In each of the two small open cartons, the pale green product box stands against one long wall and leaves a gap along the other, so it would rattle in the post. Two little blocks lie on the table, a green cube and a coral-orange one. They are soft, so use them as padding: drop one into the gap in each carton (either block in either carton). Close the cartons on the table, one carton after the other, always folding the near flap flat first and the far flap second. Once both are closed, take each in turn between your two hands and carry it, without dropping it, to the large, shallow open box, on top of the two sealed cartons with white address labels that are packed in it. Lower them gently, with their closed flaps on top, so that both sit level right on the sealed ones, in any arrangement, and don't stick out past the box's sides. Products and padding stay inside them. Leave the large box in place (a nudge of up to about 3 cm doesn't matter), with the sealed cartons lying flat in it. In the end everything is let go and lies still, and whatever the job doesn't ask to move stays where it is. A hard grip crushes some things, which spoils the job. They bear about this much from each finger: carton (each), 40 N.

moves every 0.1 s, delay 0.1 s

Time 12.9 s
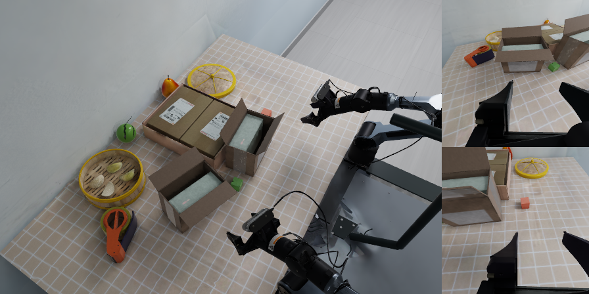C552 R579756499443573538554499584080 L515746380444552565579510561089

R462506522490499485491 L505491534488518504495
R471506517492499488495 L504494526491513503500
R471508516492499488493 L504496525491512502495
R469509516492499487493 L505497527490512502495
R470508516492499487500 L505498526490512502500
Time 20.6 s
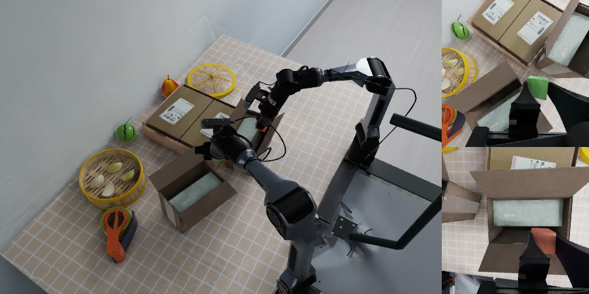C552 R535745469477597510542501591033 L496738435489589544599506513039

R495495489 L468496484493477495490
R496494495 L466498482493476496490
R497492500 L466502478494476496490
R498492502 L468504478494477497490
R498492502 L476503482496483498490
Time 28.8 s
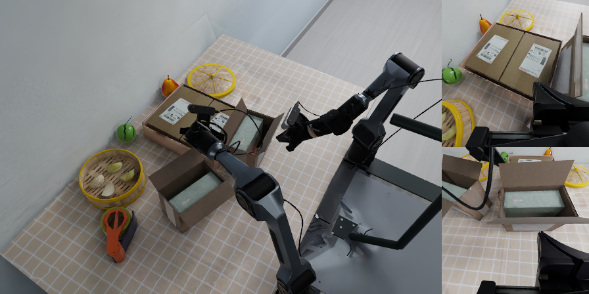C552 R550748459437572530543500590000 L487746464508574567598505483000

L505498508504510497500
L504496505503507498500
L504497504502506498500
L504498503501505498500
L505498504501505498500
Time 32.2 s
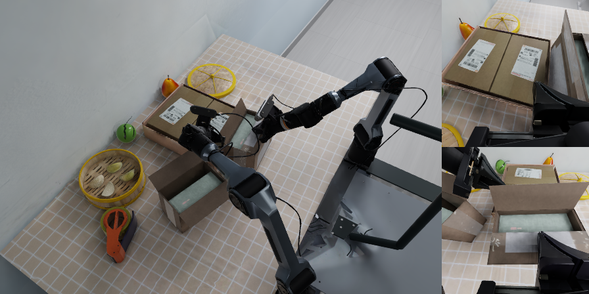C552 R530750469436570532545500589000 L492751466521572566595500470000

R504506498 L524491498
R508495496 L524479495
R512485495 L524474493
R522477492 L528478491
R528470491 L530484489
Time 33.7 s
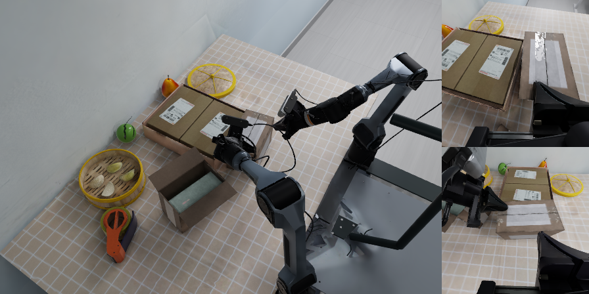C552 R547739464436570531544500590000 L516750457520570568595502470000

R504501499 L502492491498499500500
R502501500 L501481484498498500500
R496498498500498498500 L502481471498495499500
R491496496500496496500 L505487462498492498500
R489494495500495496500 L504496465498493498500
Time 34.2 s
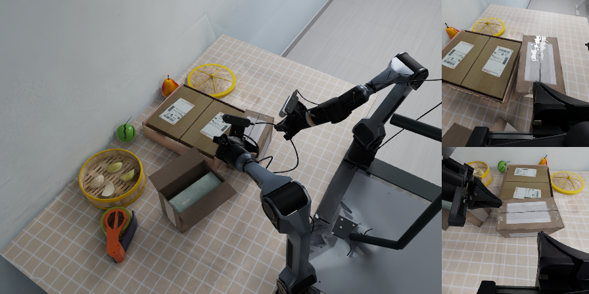C552 R547739463437572530543500590000 L517743449518570569597501474000

R479490495500493495500 L505505465498492498500
R472487494500491494500 L504509464498490499500
R466484493500489493500 L505512461499488499500
R474489494500491494500 L503508473500491499500
R472489496500491494500 L502509473500491499500
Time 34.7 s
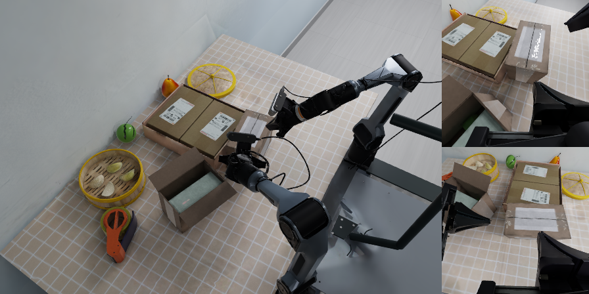C552 R538735460441577522532498595000 L521746434512572568599498485000

R467487497500490493500 L502511470500490499500
R460483497501487493500 L503515463500488499500
R470487498501490495500 L502512473500491500500
R471490499500489495500 L499512473500490501500
R468491500499488495500 L497513469500488501500
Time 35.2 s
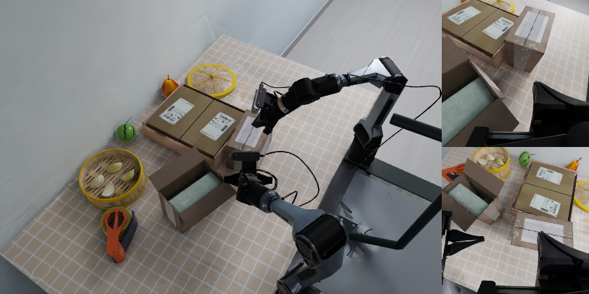C552 R527731459446583514520496598000 L523750421505572569600496497000

R462490500499485495500 L496516462500486501500
R472493499499489497500 L497512474500490501500
R472496499499488498500 L492512474499488501500
R469498499498486498500 L486512471499485502500
R466498501498484498500 L484514467499484502500
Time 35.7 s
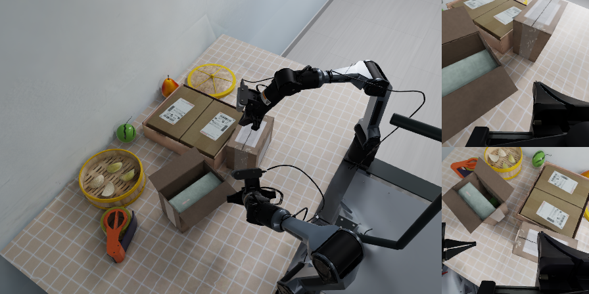C552 R515729458450586503503498600000 L522755408493572569599497513000

R465501500498483500500 L477513468499483502500
R465504499497483501500 L471511470499483502500
R467505500497484503500 L469509473499484502500
R467508500497483504500 L465507476498486502500
R466510500497483506500 L462505478498487502500
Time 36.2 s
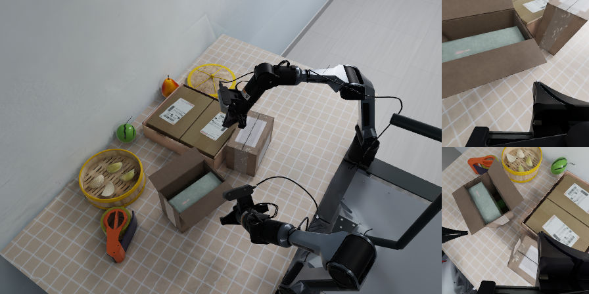C552 R502732458451587488480503598000 L511759396476572565593499536000

R467510500497484507500 L463505481497489501500
R464514499496484509500 L468504486498492500500
R461516499495483512500 L473503490498494500500
R465512500496487512500 L482502494499497500500
R465514501495488513500 L491502498
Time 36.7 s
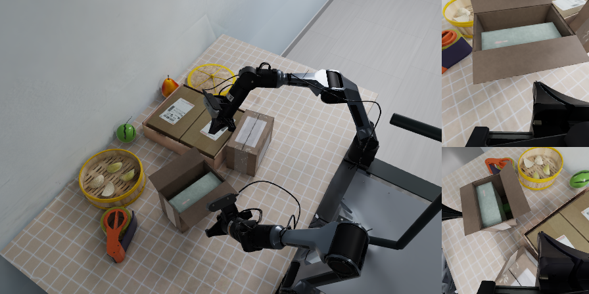C552 R491740456450582470457507590000 L499760390466573559588502548000

R463516500495488515500 L496501501
R467513501496489515500 L498501502
R469516501496490515500 L499501502
R471516500495491515500 L499502502
R472514500495491515500 L499502502
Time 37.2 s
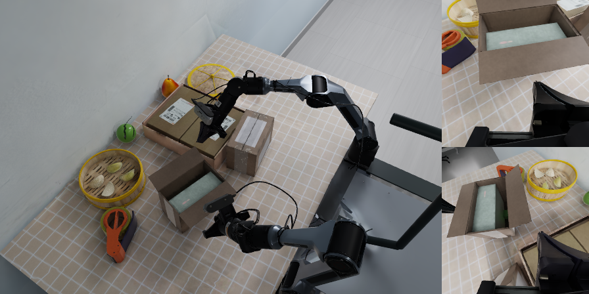C552 R481750454446571455442507581000 L498760389466573559588502548000

R479508502497495512500 L499501502
R482505503498496511500
R483503502498496511500
R484504502497496511500
R485505503497497509500
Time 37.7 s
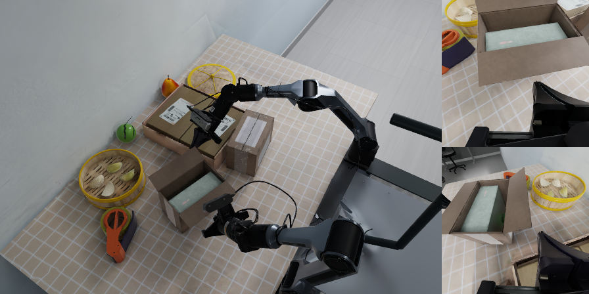C552 R476755452444562446433504575000 L497761390467574559588501548000

R486503504498498509500
R488501505499499508500
R489500504499499508500
R488500504499499507500
R488501504498499507500
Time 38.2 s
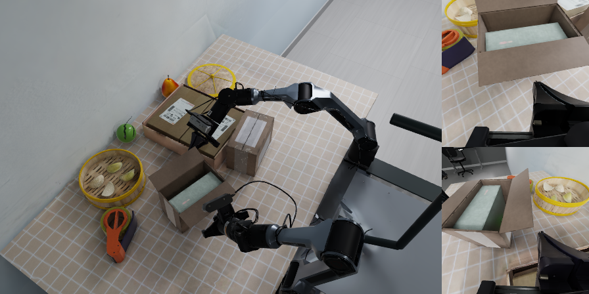C552 R473758451442557441429502571000 L497761390467574559588501548000

R490499505499500506500
R493498506499501504500
R495496506500501503500
R495495506500502503500
R495495506500502503500
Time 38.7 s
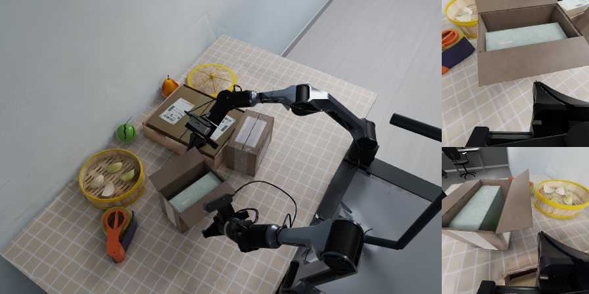C552 R472759450442554440429501570000 L497761390467574559588501548000

R495496506500502503500
R496497506
R497498505
R498498502
hold
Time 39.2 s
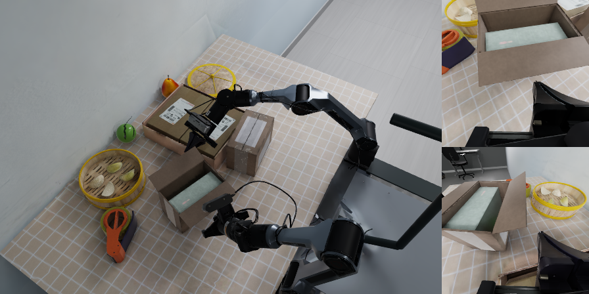C552 R471759452439553441430499571000 L497761390467574559588501548000

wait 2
L499501502
L498503504
L496504508
L494504512
L493499511
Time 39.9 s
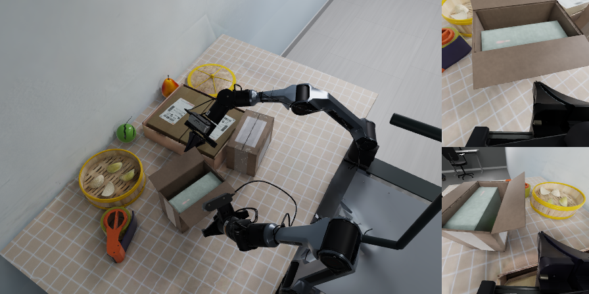C552 R471759452439553441430499571000 L498762392469574559589500546000

L493494508
L495486504
L497481501
L497474501
L497468503
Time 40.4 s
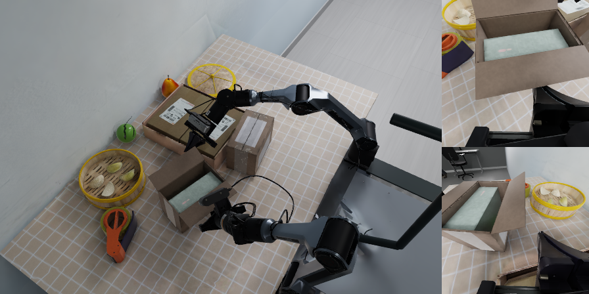C552 R471759452439553441430499571000 L495758394468574558588501547000

L494464508
L491463511
L488466515
L485471519
L482482523
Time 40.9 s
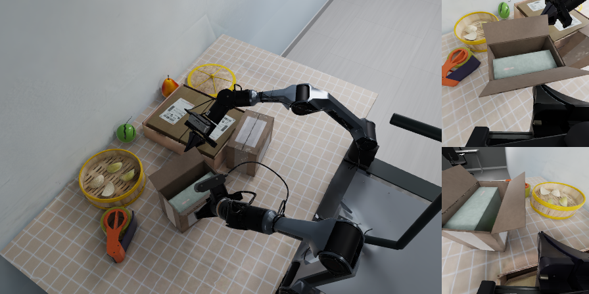C552 R471759452439553441430499571000 L491744399467574559588502547000

L480492525
L480503526
L479511526
R502501496 L481518521
R503501492 L484522517502499502500
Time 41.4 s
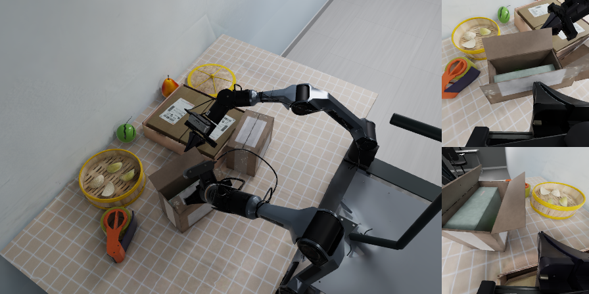C552 R471758452439553441430499571000 L484747408469576558589500546000

R507501484 L489520512503499502500
R510502475 L493518508502499502500
R510494474 L497512503
R508485478 L500511500
R509477484 L502504497
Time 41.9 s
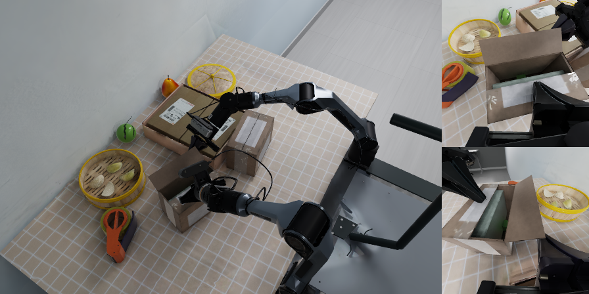C552 R473755445439552441430498571000 L481750412467572561589501546000

R511473488 L504496495
R516476484 L501484488500498499500
R519480479 L498471483
R515490483 L496472487
R515498483 L486474484503496503500
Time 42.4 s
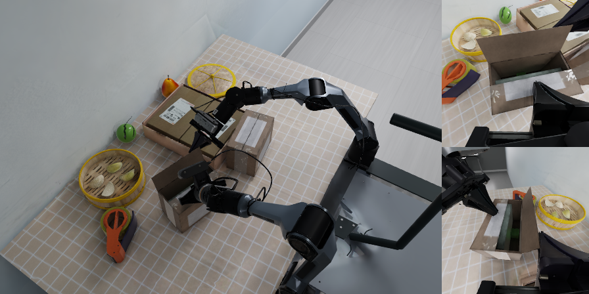C552 R478743439438551441430498572000 L480745408468574560588500547000

R516503483 L478478478503493503500
R517504483 L475479476503492504500
R517507481 L471483476503493503500
R516510481 L468489476503493502500
R515513481 L466494476503493501500
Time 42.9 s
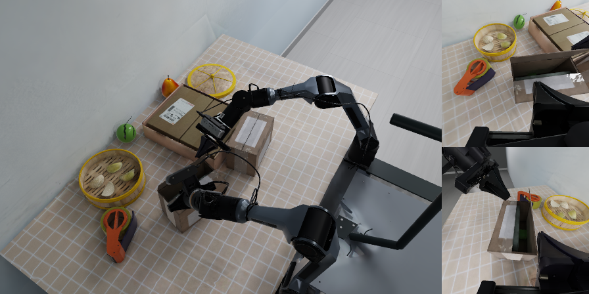C552 R483743433438552442431498572000 L470740398461572558584502555000

R513519484 L466505479505497499500
R511523487 L466513482507501497500
R509523490 L471514487508503497500
R506523493 L477521493512507497500
R504521495 L481526498516511497500
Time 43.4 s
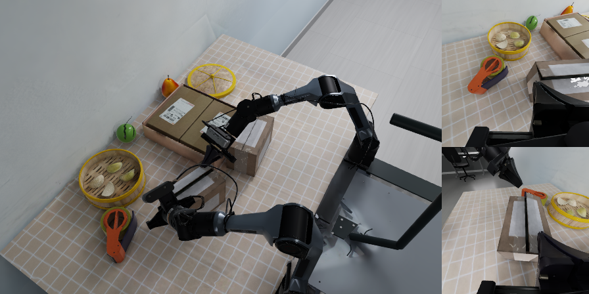C552 R487749428438552441431498572000 L457746390463569562583494556000

R504517497 L490533504518513497500
R504515498 L497535508519513498500
R506506500500499497500 L503528510516510499500
R508497501500499497500 L508523509512507499500
R514487501500502495500 L507511506507504499500
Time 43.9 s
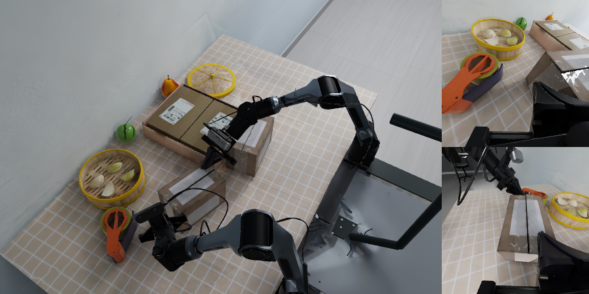C552 R487749428437551442431497572000 L455761392478556580590480539000

R521478500500504494500 L504503503504501500500
R530482492499508490500 L502499502
R536491484498512487500 L502498501
R536501474497516485500 L502499501
R533507469495518484500 L502499501
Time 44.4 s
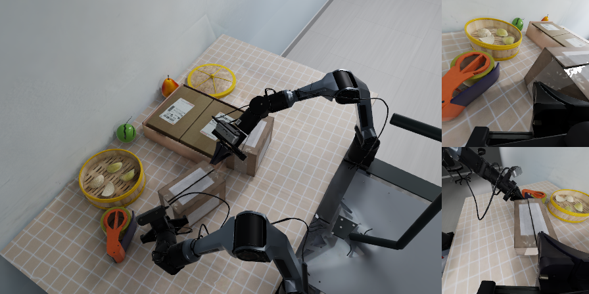C552 R497740424436557448441507580000 L455762393479554581591480537000

R526511469495519484500 L502499501
R522514472494519484500 L501498500
R519518481496520484500
R518521488497521485500
R517521498498522487500
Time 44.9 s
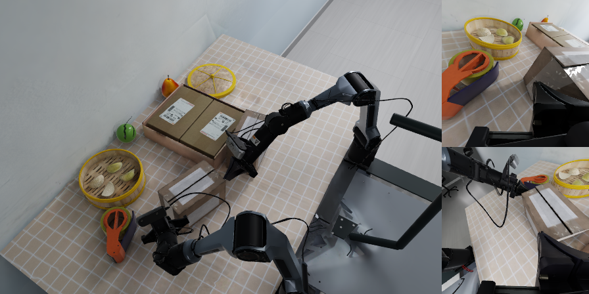C552 R506743412438568460468524592000 L456762393479554582590478537000

R517521504499523489500
R515519510500523492500
R514518513501524494500
R510517516501524496500
R508517519502524498500
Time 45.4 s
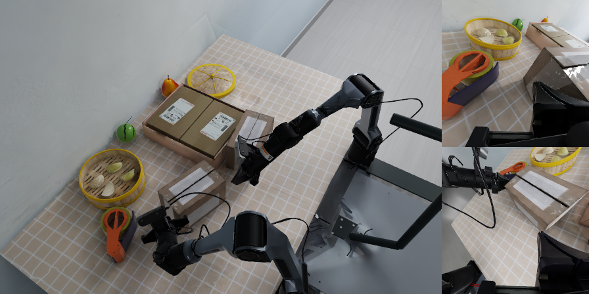C552 R512749415435574480502528596000 L456762393479553582590479537000

R503517523503524500500
R498517525504525502500
R490519526505524504500
R486523526507523504500
R488520520506516503500
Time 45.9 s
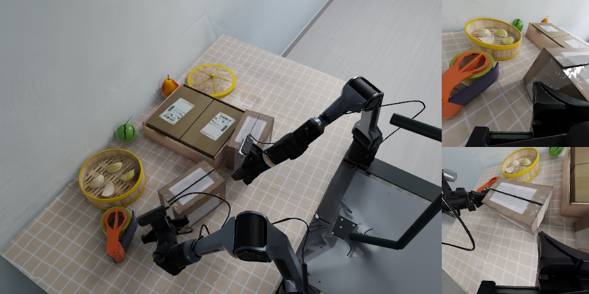C552 R510753423430571504533527590000 L456762393479553582590479537000

R488515517506513503500
R487512515507510502500
R487512514507509502500
R489512513507508501500
R492510511506507501500
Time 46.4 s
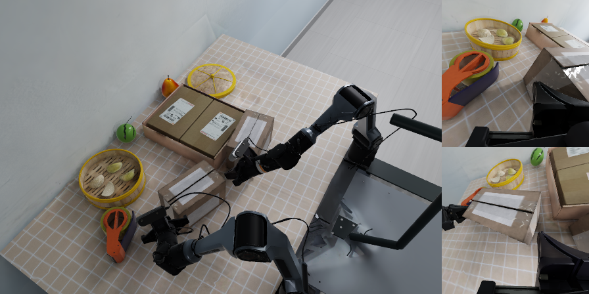C552 R504758427429568518545525586000 L456762393479553582590479537000

R495508509505505501500
R496507509505504500500
R495508509505504500500
R494508509506504500500
R494509510506505500500
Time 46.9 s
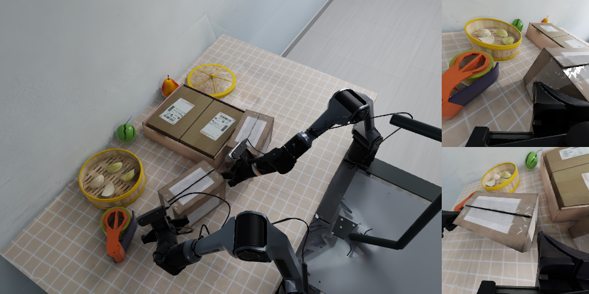C552 R502760429429567523549523584000 L456762393479553582590479537000

R496507509505504500500
R498505508505502500500
R499504506504501500500
R500504506504501500500
R500504506504501499500
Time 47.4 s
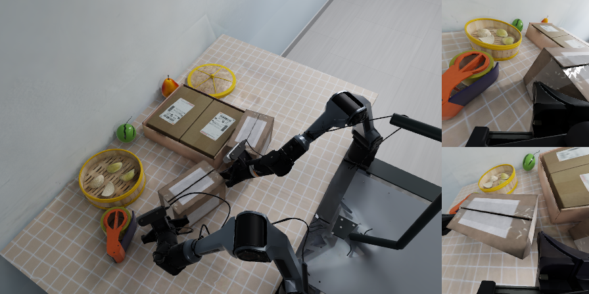C552 R501760429429566525551523583000 L456762393479553582590479537000

R500504506504501499500
R500504505504500499500
R500502503
hold
hold
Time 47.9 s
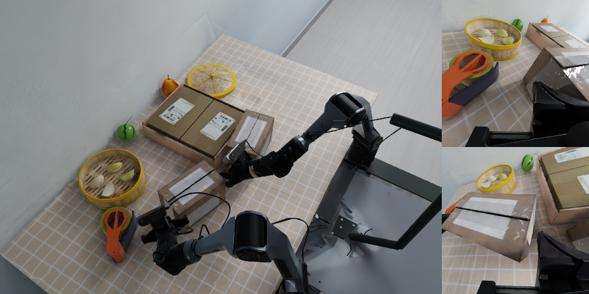C552 R501761430430565528551520583000 L456762393479553582590479537000

hold
hold
L500493501
L499486502
L498471503
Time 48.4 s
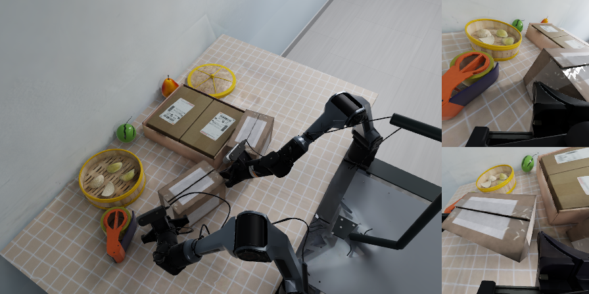C552 R501761431430565528551519584000 L456760393478553582590478538000

L497459504
L500456509
L503459513
L511474524
L516486531
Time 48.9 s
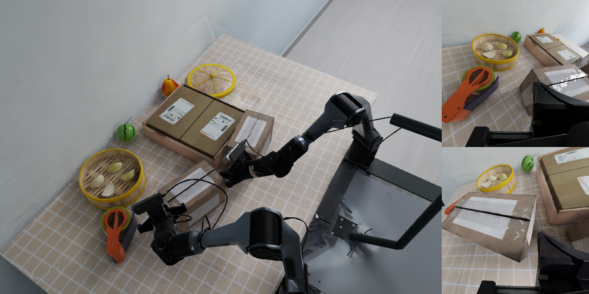C552 R501761431430565528551519584000 L456744396478552582590478538000

L516500532500501500500
L513510528
L506521517
L501526509
L497527503
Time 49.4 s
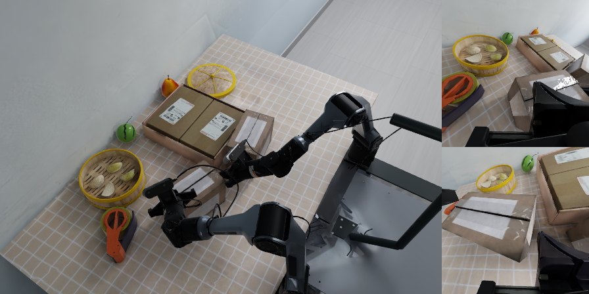C552 R501761431430565528551519584000 L462746406480552583591478536000

L496527502
L497519501
L497513501
L498511501
L498510501497499499500
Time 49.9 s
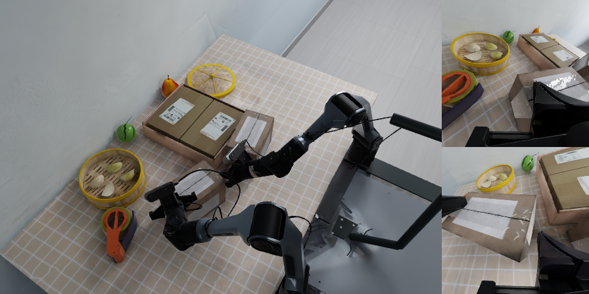C552 R501761431430565528551519584000 L462750406479551584591479536000

L498500500497499499500
L498491500497499499500
L495483494
L491477488
L486484478
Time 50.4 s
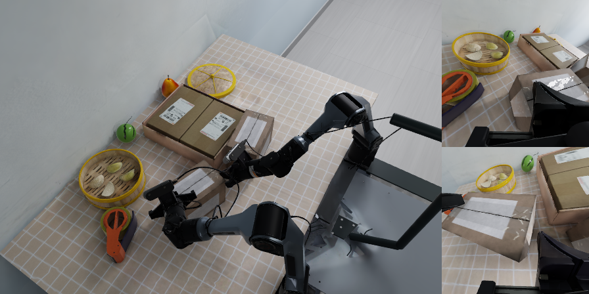C552 R501761431430565528551519584000 L461746405479552583590478537000

L481492468
L483509469
L487524474
L493524486
L498526493
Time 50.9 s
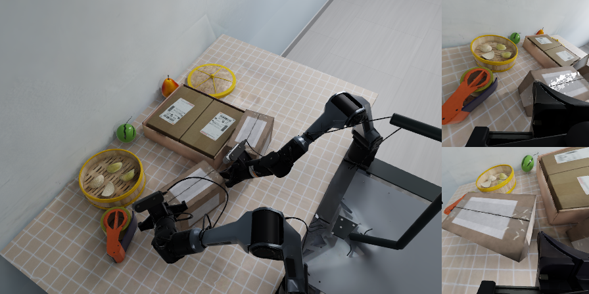C552 R501761431430565528551519584000 L455747394478553582590479538000

L500525497
L501526498
L499525498
L498522498
L497517498
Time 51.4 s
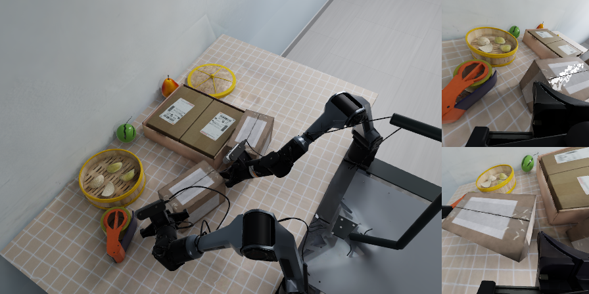C552 R501761431430565528551519584000 L457755394480552583591478536000

L497515497
L497515497
L497516497
L497517497
L497516497
